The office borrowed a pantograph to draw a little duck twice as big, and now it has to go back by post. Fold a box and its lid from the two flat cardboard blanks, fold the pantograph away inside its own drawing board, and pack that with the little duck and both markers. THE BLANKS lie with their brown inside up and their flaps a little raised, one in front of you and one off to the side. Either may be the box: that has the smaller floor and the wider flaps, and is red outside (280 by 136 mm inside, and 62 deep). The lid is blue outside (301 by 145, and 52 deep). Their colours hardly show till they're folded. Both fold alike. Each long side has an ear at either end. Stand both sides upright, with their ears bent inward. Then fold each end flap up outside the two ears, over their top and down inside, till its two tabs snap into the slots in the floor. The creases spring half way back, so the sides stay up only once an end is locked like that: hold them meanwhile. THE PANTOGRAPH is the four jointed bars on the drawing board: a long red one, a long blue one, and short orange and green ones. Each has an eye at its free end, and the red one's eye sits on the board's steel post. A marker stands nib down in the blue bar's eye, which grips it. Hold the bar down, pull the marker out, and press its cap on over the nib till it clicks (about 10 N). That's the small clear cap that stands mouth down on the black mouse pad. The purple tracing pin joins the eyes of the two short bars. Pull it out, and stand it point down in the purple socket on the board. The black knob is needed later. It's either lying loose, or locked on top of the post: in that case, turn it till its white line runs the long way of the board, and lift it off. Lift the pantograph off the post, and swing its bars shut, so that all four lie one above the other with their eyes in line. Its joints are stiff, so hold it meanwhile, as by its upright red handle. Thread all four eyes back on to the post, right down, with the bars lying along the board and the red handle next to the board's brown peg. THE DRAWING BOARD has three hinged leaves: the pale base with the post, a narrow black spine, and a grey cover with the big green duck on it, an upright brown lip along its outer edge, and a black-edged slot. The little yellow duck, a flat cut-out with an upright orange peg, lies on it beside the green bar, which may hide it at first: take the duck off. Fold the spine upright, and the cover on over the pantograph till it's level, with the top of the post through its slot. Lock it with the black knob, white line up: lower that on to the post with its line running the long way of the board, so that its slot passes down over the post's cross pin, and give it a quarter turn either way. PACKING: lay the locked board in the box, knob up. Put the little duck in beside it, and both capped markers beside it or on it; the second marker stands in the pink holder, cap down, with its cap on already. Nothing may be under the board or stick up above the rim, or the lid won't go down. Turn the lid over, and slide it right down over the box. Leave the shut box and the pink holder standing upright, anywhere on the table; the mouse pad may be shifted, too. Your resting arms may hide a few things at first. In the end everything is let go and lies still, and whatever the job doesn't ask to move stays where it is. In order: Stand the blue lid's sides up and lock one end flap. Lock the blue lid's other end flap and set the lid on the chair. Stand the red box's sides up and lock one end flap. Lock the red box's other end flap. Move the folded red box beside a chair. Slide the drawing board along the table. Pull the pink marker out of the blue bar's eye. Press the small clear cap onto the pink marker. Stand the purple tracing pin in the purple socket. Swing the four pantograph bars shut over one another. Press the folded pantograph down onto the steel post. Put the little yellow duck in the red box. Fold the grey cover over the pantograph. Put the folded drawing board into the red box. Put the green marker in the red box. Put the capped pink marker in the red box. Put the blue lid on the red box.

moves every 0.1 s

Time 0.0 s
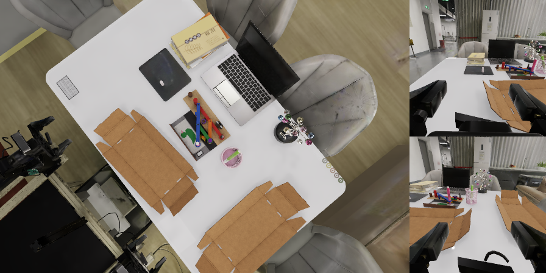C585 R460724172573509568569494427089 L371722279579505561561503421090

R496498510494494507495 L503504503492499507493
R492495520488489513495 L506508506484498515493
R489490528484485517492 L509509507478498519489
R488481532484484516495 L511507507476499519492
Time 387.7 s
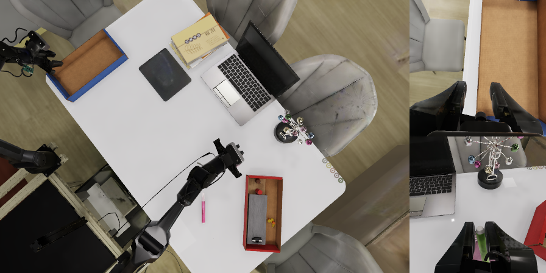C585 R539736259568560543553501415012 L350746356533590528563501423032

R504493498501500498495 L503496498
R504493498501500498495 L502496499
R504493498501500498495 L502496499
R504493498501500498495 L501496499
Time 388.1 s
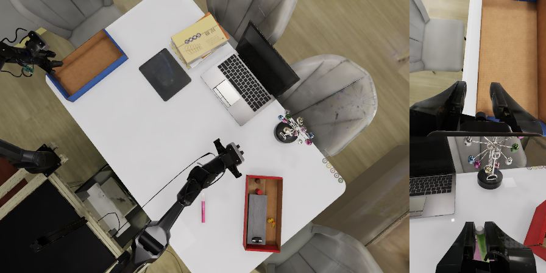C585 R539736259568560543552501415011 L350746356533590528563501423032

R504483499501500498506 L501496499
R504474500 L501496499
R504463501502500498500 L502496499
R502460501503500498500 L502496499
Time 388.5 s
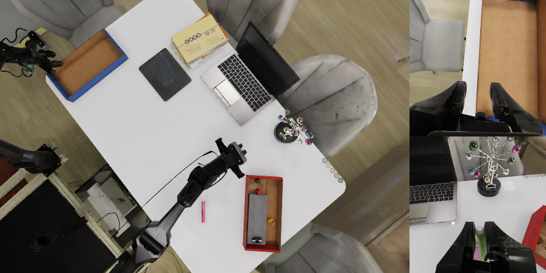C585 R541727260569557544553502415011 L350746356533590528564501423032

R501456500504500496500 L502496499
R501452499505500494500 L501496499
R502453498506500493500 L501496499
R502455497507500493500 L501496499
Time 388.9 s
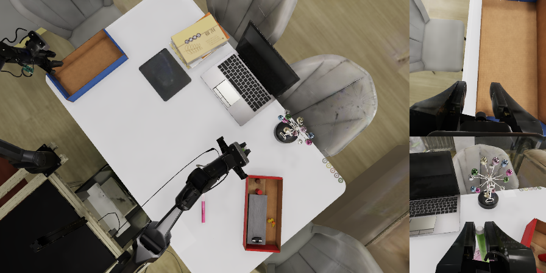C585 R542714260572550547553503415011 L350746356533590528564501423032

R503468492505500495500 L501496499
R504476488503501497500 L501496499
R504481488502500498500 L501496499
R503487490 L501497499
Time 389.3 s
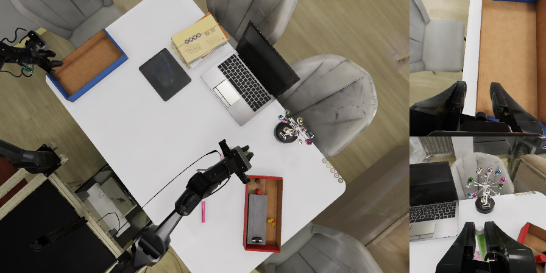C585 R544708257574548547552503414011 L350746356533590528564501423032

R502490491 L501498499
R501490493
R501489493
R501489494
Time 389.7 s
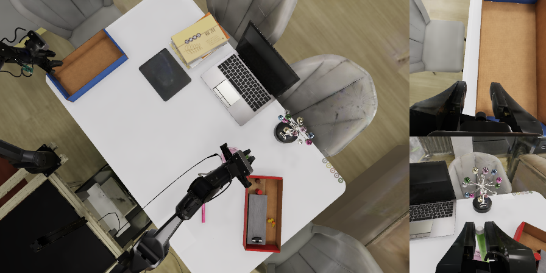C585 R545708253574549546552503414011 L350746356533590529564501423032

R500490496
R499491499
R498491501
R498492502
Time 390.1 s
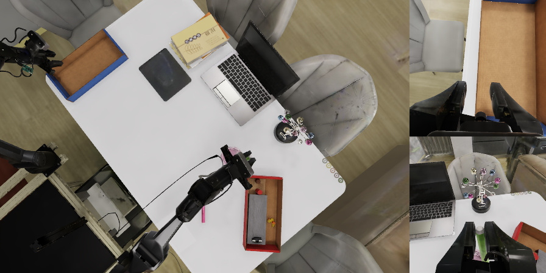C585 R545708252574548546552503414011 L350745356533590528564501423032

R498492502
R498492502
R498492502
R498492502
R498492502
R498493502
R499495501
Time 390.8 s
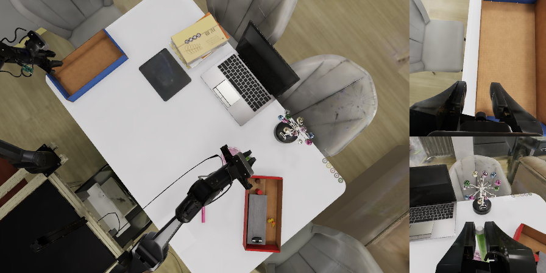C585 R545706253574547548552504415011 L350746356533590528564501423032

hold
hold
hold
R501503494501503502500
R502505487502506504500
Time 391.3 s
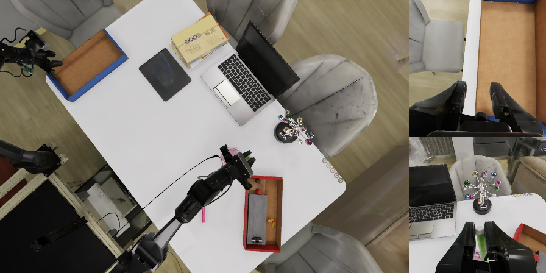C585 R544706252574548547552504415011 L350746356533590528564501423032

R506510471506514509500
R510512457509520513500
R513514449511524515500
R513516446511525516500
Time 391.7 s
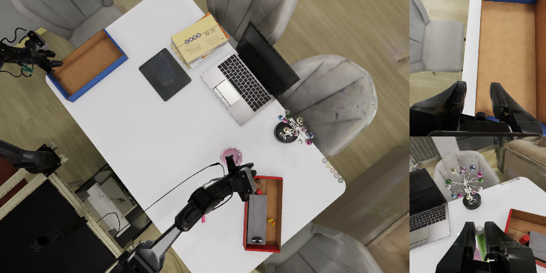C585 R547709240576553538532520407011 L350746356533590528564501423032

R509514462507518512500
R504512478502511507500
R501509490499505503500
R500508495498502502500
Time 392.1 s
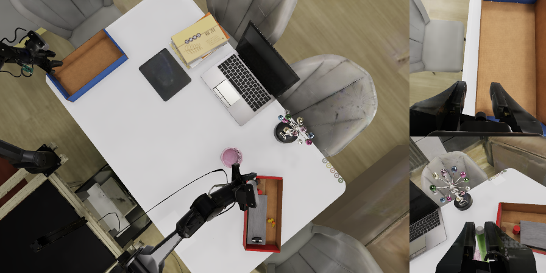C585 R548710233577556532520527406011 L350746356533590528564501423032

R500508496497502502500
R500507496497502502500
R500507496497501502500
R500507497497501501500
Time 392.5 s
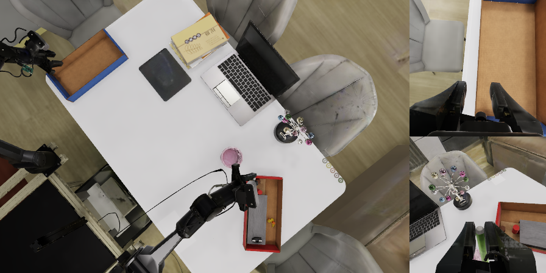C585 R548710233576556532519527406011 L350746356533590528564501423032

R501507497497501501500
R500507497497501501500
R500506497497501501500
R500507497497501501500
R500507497497501501500
R501507497497501501500
R501507497497501501500
R501507497497502501500
R500507497497501501500
R500506497498501501500
R500507497497501501500
R501507497497501501500
R501507497498501501500
R501507497497501501500
R501507497497501501500
R501507498498501501500
R501507498498501501500
R501507497497501501500
R501507497497501501500
R501506498498501501500
R501506498498501501500
R501507497497501501500
R505510482502509506500
R509513466507517511500
R513516453511523516500
R514517447512526518500
